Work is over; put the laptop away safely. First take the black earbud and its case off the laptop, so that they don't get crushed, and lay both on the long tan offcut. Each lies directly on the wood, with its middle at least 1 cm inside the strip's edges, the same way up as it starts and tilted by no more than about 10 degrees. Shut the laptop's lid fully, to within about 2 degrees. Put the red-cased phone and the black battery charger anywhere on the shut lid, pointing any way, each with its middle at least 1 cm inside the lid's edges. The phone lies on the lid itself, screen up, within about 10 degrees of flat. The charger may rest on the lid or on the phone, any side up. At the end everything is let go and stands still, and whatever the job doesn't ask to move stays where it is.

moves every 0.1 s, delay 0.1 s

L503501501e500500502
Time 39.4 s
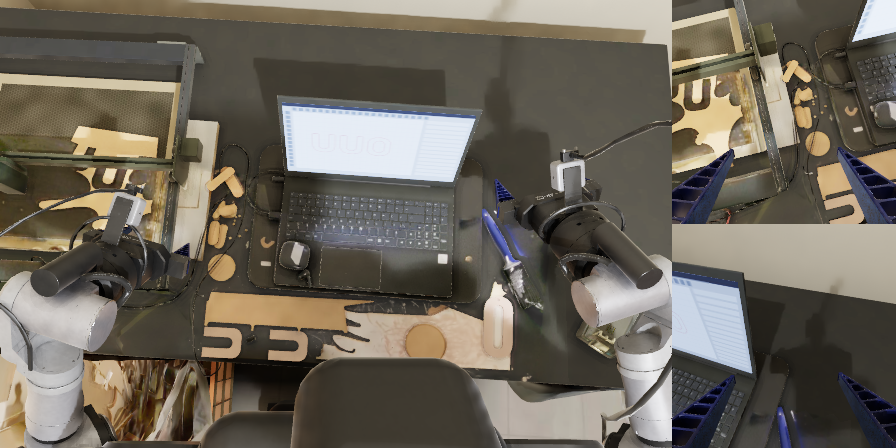C577 R579723326478556580597503525104e607697210 L421727300515583554596501472103e399704215

L512504504498501497500e501501507
L525507507497502494500e503502514
L536510510495503492500e504502520
L547513511493503490500e506502527
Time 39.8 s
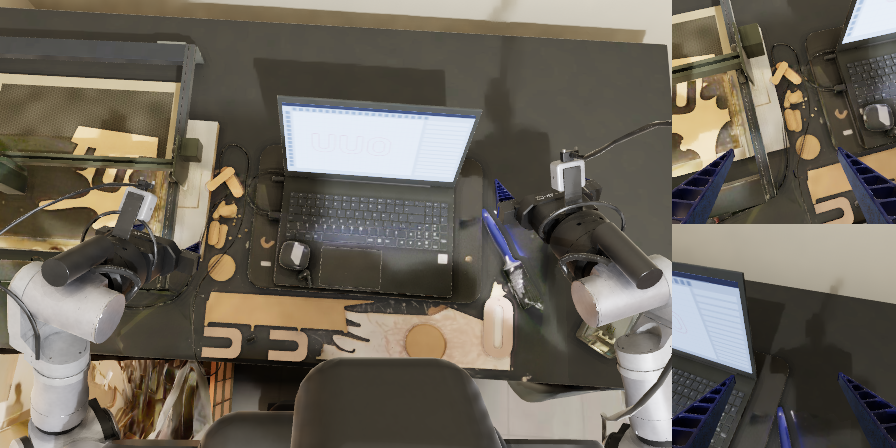C577 R579723326478556580597503525104e607697210 L430730302522584549595493470103e401705220

L555514510491504490500e508501532
L560516506489505491500e510499535
L562517503487505493500e512497538
L561518499486505495500e513494540
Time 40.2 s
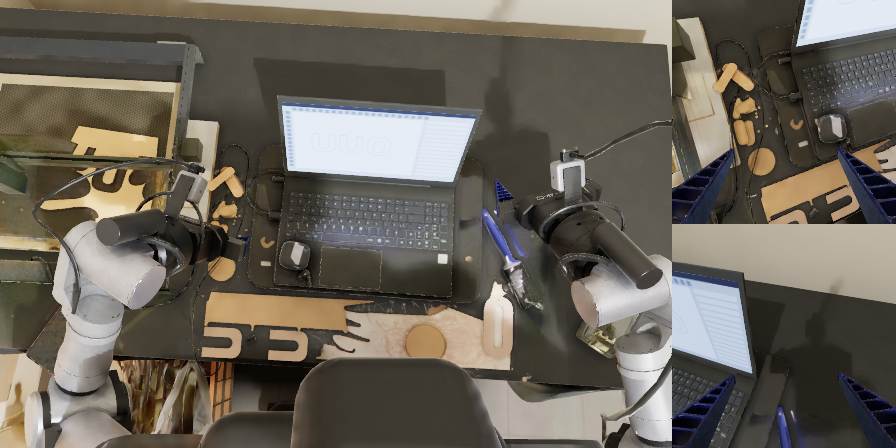C577 R579723326478556580597503525104e607697210 L450735305533587537592478468103e404704231

L558519495486505498500e514492539
L550521490486504502500e516489538
L543522488486503506500e517487538
L532523488488501509500e517484536
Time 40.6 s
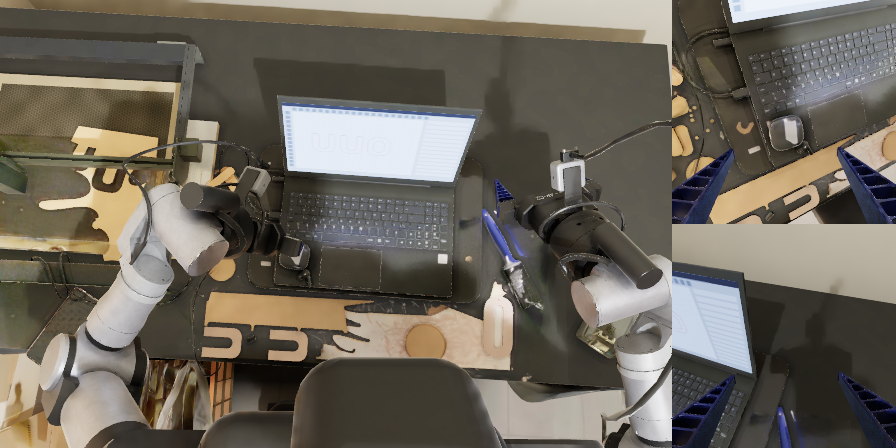C577 R579723326478556580597503525104e607697210 L474745301534593514591472469103e410700249

L522523489490500511500e516483532
L511522491491499512500e515482529
L503520494493497513500e515482526
L497518497496496514500e513483522
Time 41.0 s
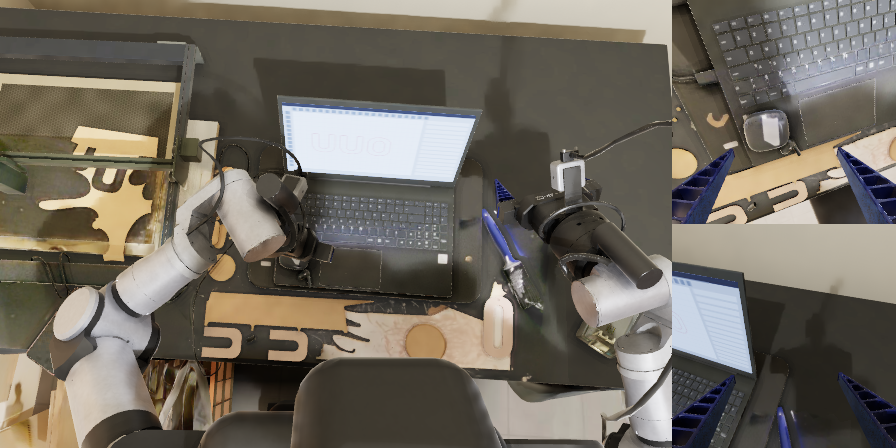C577 R579723326478556580597503525104e607697210 L479754297517598502595484474103e417693261

L494514499498497513500e512484518
L492510501499497511500e510486514
L492507502499497508500e507490510
L495504502500498504500e504494505
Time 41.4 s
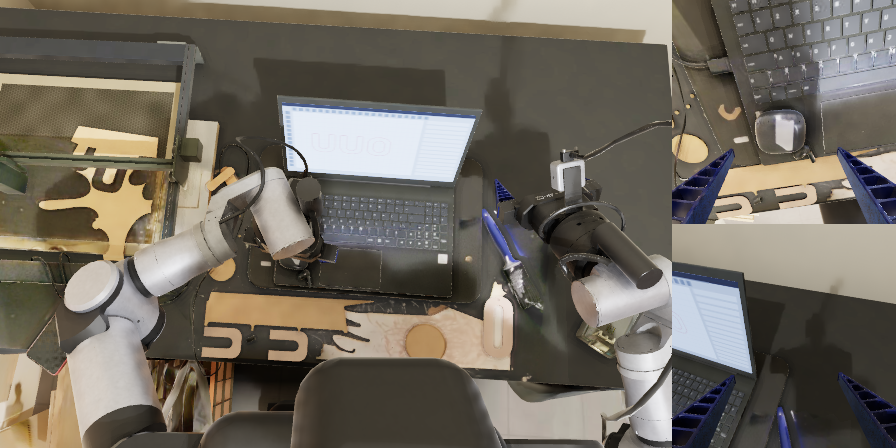C577 R579723326478556580597503525104e607697210 L476758297501600500598499479103e420688267

L499502501e502498502
hold
hold
hold
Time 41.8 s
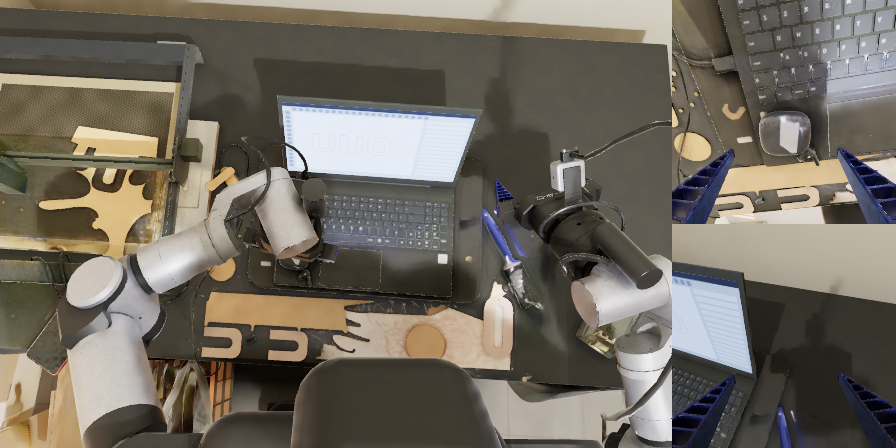C577 R579723326478556580597503525104e607697210 L476759297500600500598500479103e421687268

hold
L499506501500500500471
L498512501500499500471
L498515500499499500482
L500511498e500497502
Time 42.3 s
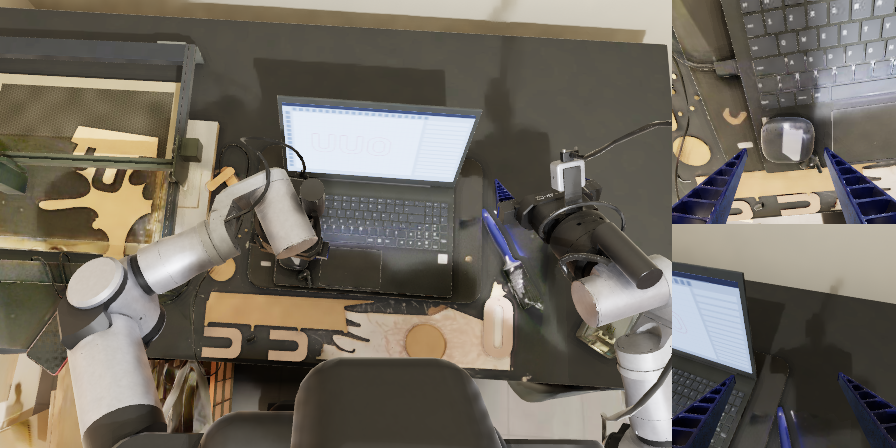C577 R579723326478556580597503525104e607697210 L476762298500600501598500481075e421687268

L500511499e500495503
L498511501
L498508499
L500505499
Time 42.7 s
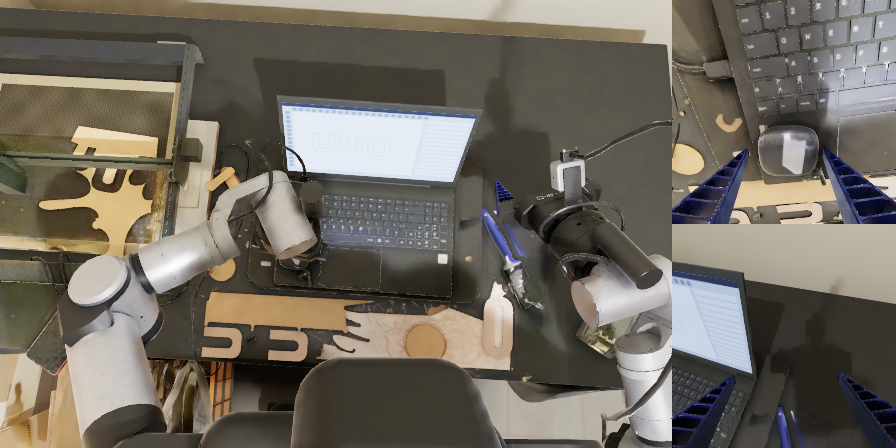C577 R579723326478556580597503525104e607697210 L475766298500600500598500481075e421687268

L501505499
L501504498500500500469
L501502498500500500469
L501501498499500500482
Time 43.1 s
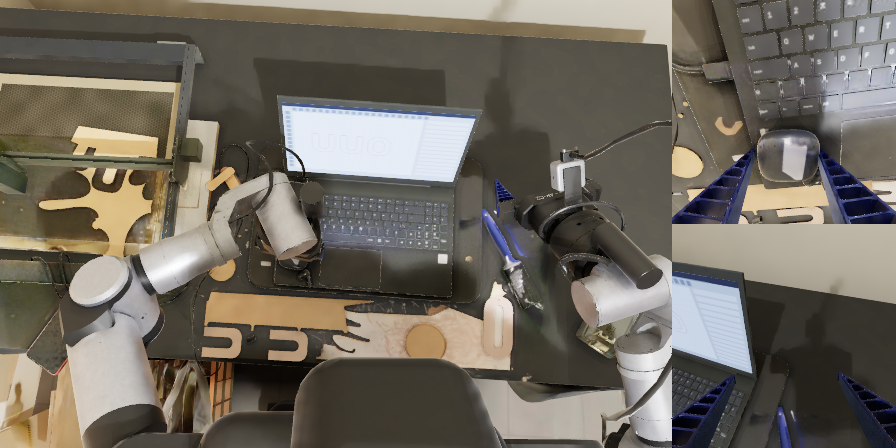C577 R579723326478556580597503525104e607697210 L475767298500600501598500481055e421687268

L501501498499500500489
L501501498500501500489
L501501498500501500489
L501493498
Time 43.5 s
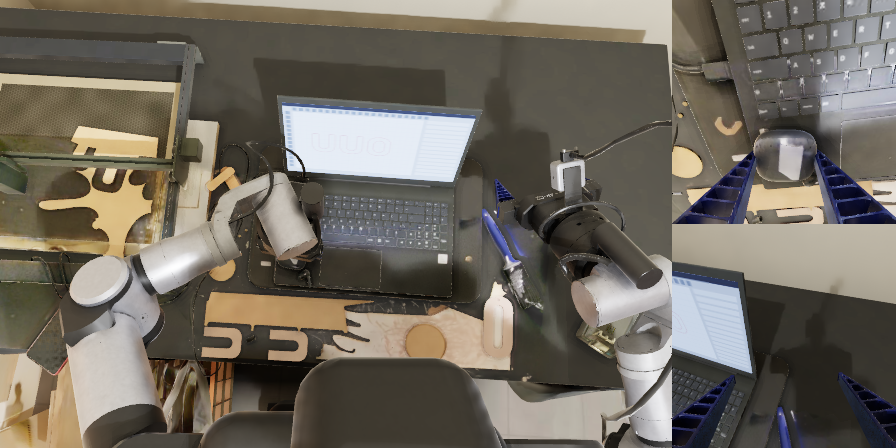C577 R579723326478556580597503525104e607697210 L475767298500600501598500481055e421687268

L501485498
L497480491
L494480483e484486500
L496489487e489489501
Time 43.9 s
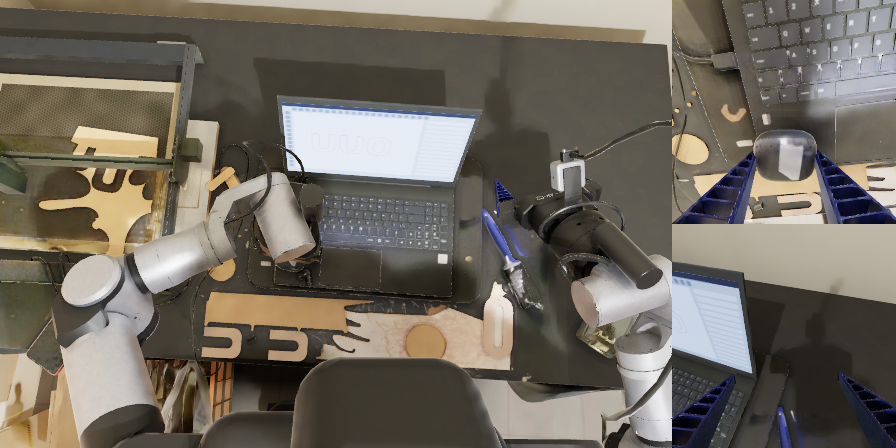C577 R579723326478556580597503525104e607697210 L474760294500600500598500482055e419685268

L500497497
hold
hold
L499500494500498500490
L497500488500496500490
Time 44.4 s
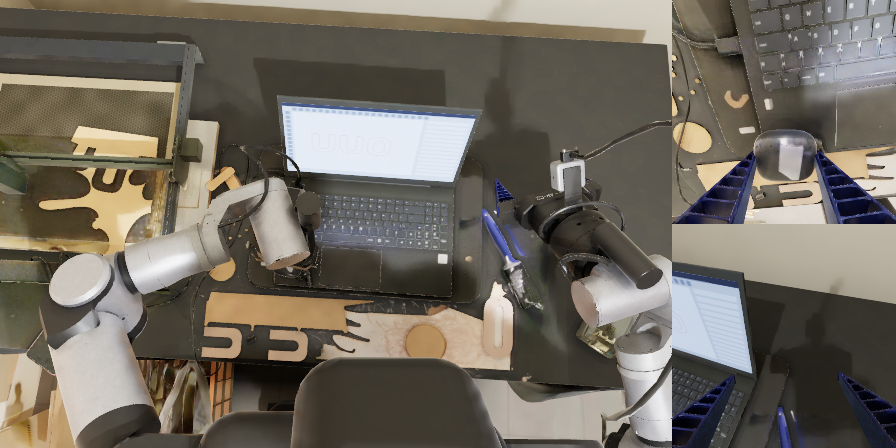C577 R579723326478556580597503525104e607697210 L474759293500600501598500482055e416683268

L494501485499495500490
L493502485499495500490
L494501486500495500490e490495497
L495501487500496500490e491493498
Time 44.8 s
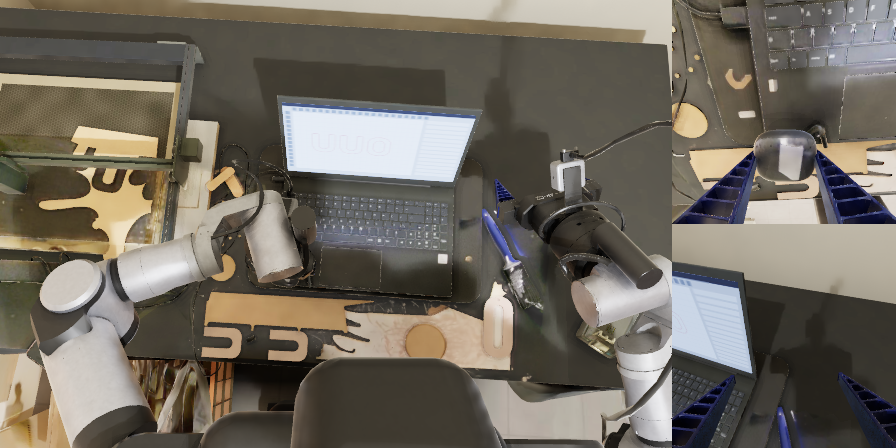C577 R579723326478556580597503525104e607697210 L472760288500600500599500489055e413683266

L496501487500497500490
L496501486500496500490
L495502485499495500490
L494502485499495500490
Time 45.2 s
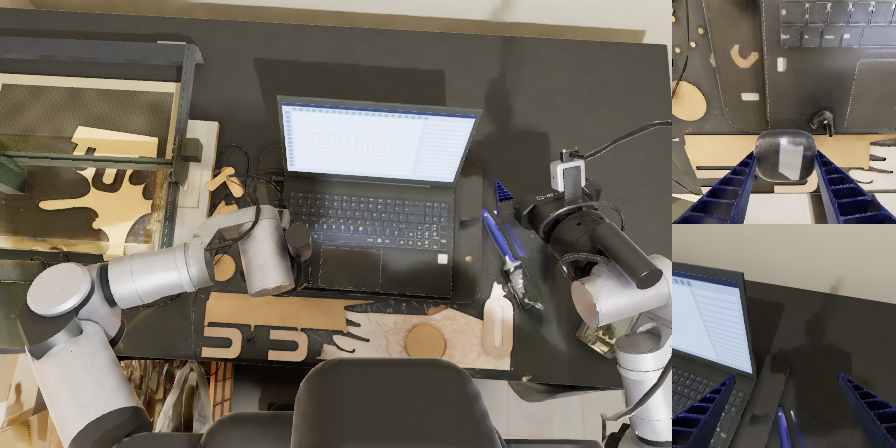C577 R579723326478556580597503525104e607697210 L470760282500600500600500497055e409682264

L494502485500495500490
L494502485500496500490
L496502487499497500490e493496497
L496506489499496500490e495498498
